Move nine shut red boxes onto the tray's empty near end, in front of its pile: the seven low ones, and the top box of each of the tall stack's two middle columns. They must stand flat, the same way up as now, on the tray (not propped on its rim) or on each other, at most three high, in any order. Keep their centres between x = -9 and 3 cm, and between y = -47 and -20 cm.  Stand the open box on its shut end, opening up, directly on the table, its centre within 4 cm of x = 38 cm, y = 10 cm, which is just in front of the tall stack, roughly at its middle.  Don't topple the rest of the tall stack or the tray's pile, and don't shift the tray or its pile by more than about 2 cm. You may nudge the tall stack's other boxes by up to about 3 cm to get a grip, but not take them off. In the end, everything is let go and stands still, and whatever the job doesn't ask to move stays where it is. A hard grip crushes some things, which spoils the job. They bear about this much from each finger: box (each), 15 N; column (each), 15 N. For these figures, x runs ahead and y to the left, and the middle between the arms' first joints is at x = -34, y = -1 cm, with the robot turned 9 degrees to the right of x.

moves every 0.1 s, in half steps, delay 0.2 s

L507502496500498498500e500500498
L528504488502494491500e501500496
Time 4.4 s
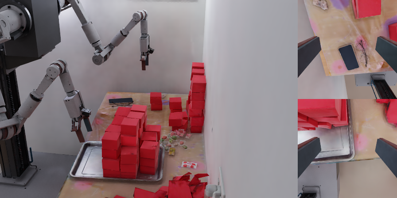C524 R439696591525597496478502403078e362684591 L499691783502600499480499402079e439671802

L554508473503490483500e502500491
L577508458503486475500e501500485
L595506446504484467500e500500482
L609498433504484458500e500500478
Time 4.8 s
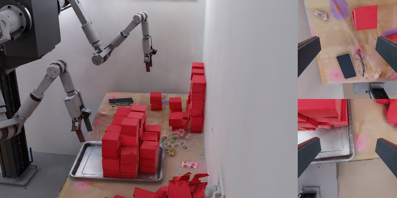C524 R439696591525597496478502403078e362684591 L508692778512599500485501401079e439671801

L617486424503488455500e501500473
L619474409500492451500e502498471
L612458398498496447500e500498471
L600444386497502445500e498498472
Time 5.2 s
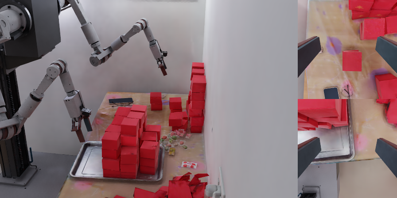C524 R439696591525597496478502403078e362684591 L533690763543590504498505400079e439671795

L582434378496508448500e498498472
L560432374495512454500e501498473
L542432382494514458500e502496477
L526440395493514467500e498498482
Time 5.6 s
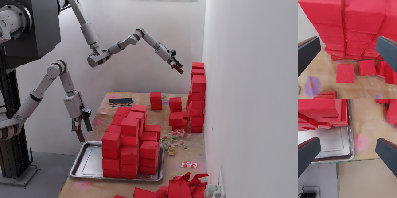C524 R439696591525597496478502403078e362684591 L553677738575566499497502400079e439671789

L513456420495512476500e499498486
L505474452499508486500e501498494
L501492485e500500500
hold
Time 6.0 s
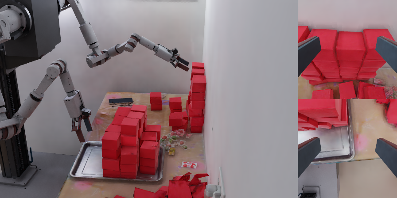C524 R439696591525597496478502403078e362684591 L558666717587548489488499401079e439670785

hold
hold
hold
L513504502500500500466
L522512500500500500466
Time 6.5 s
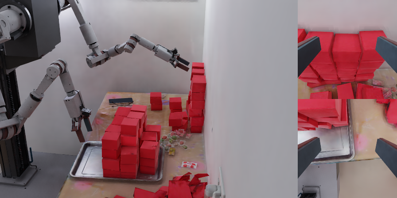C524 R439696591525597496478502403078e362684591 L558665716587547488487500401079e439670785

L524516499500502500474
L524514499500502500493
L525514501
L525514501e520488516
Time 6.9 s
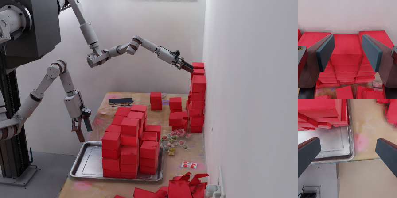C524 R439696591525597496478502403078e362684591 L562668715587547487486500401043e440669785

L525512501500502500500e520488518
L518506500
L506514501
L500520502
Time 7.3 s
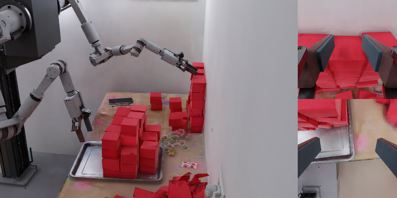C524 R439696591525597496478502403078e362684591 L567670715587547486485499401043e443667787

L500520502
L500520502
L500512500
L500504500500500500512
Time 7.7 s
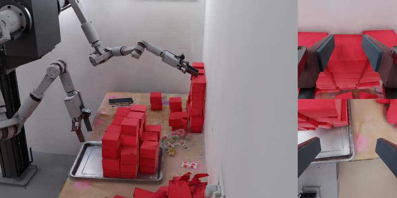C524 R439696591525597496478502403078e362684591 L567673715587547486485499401043e443668787

L502500500500500500512
L504502501500500500518
L504502501500500500512
L506504499500500500516
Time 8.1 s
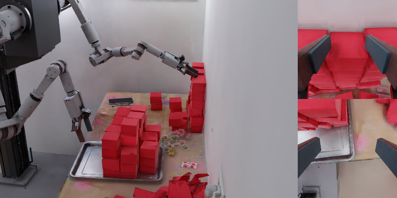C524 R439696591525597496478502403078e362684591 L568674715587547486484500401057e443668787

L508504498500500500510
L506502501500500500512e508494509
L502500502500500500507e508496509
L500500500500500500505
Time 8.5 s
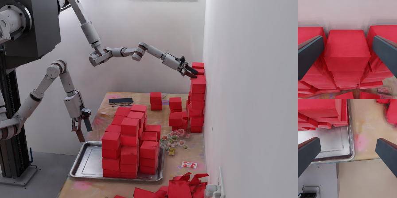C524 R439696591525597496478502403078e362684591 L568676715587547486485500401072e443668787

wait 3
L500504500
L500508500
L502510502
L502510502
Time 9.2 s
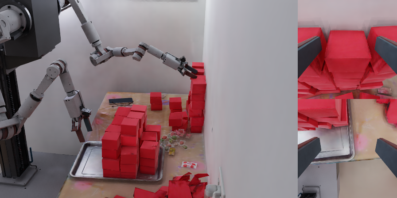C524 R439696591525597496478502403078e362684591 L569676715587547486485499401077e443667788

L500508500
L500508500
L500508500
L500506500
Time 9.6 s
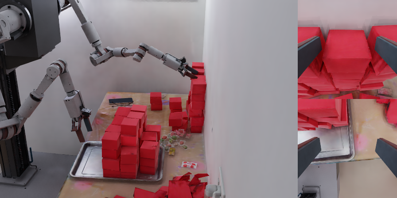C524 R439696591525597496478502403078e362684591 L569677715587547486485499401077e443667788

L500506500
L500506500
L500506500
L500504500
